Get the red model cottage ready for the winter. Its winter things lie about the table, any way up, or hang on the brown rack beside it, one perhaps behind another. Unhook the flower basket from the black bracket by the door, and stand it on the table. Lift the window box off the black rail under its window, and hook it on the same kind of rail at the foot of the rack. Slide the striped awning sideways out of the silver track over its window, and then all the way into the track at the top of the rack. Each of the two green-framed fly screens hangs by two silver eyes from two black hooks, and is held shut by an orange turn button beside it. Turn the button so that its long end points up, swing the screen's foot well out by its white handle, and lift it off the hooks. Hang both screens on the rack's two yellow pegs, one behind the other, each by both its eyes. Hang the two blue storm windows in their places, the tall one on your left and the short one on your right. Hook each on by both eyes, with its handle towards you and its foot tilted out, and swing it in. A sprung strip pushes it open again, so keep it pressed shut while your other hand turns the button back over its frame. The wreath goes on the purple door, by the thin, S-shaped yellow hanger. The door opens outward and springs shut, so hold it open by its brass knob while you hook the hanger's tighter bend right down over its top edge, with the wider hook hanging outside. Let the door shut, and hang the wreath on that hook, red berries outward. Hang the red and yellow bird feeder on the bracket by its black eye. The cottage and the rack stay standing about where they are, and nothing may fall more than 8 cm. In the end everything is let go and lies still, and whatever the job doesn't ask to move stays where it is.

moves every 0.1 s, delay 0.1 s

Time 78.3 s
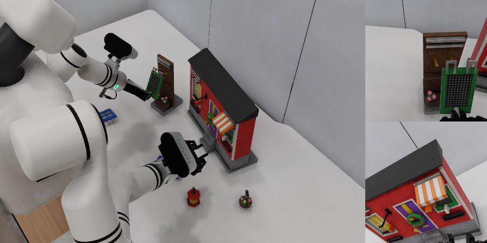C547 R510712424556546569548550428022e471662315 L472720482547576545569500428006e403646487

L496505504500498499500
L496506505501497499500
L496506505501497500500
L497504503
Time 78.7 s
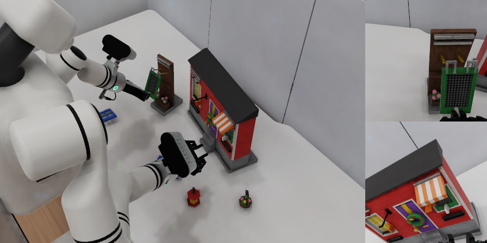C547 R510712424556546569548550428022e471662315 L471722484546576546571500430006e402647486

L498502501
hold
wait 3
L502502503
L504503505
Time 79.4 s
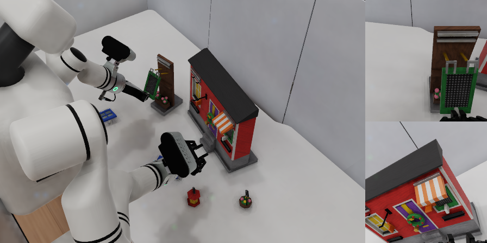C547 R510712424556546569548550428022e471662315 L470723484545576547572500430006e402647486

L506503506
L507503507499501500500
L506502504
L504500502
